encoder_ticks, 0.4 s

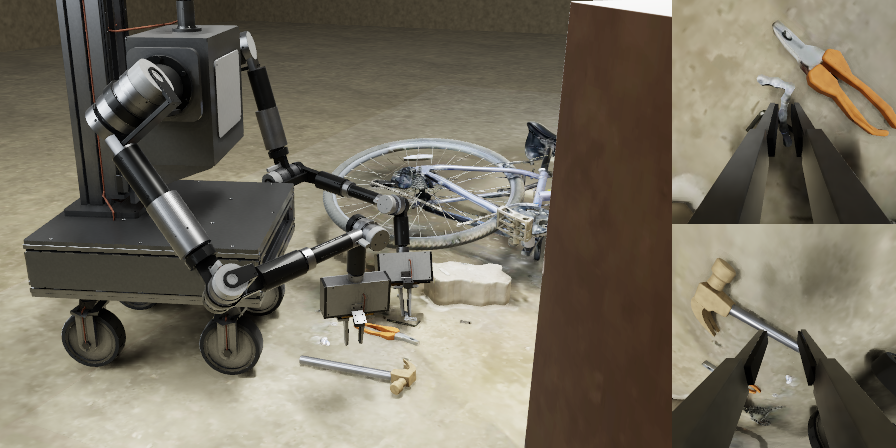R joints 131 -72 -136 -81 45 97 110, 410 -192 130, -3 10 -99, -94 -35 -1, 26. L joints -106 -95 124 -69 -22 68 47, 527 126 49, 9 -39 -91, -97 -25 1, 10. Camera 535 -1711 970, -10 93 -34, 99 11 0
3534,1224,501,1129,2562,3154,3303,26,846,969,3456,1259,1796,2824,2578,10

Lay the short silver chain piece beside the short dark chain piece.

3534,1227,503,1132,2564,3155,3303,27,799,967,3475,1318,1798,2768,2480,0
